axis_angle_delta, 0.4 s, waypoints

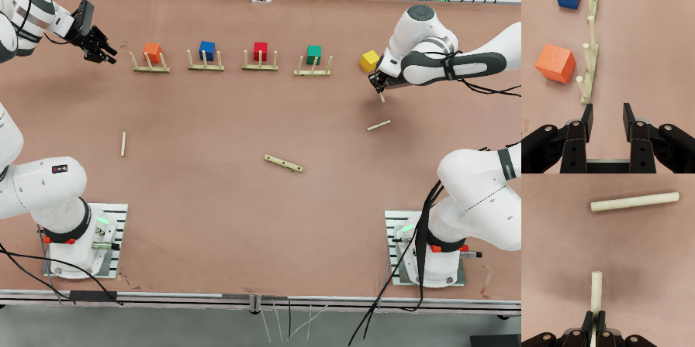R 517 -425 50, 2 2 -100, -26 97 1, 8. L 571 503 122, 0 -60 -80, -100 -8 6, 36. Camera -315 0 1169, 40 -1 -91, 2 -100 2

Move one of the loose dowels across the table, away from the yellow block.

right position: -2.4 2.9 3.8; rotation: -0.77 0.63 -0.04 1.4; gripper: 0.0
left position: -4.7 -0.8 0.6; rotation: 0.37 0.34 0.86 12.9; gripper: 3.6
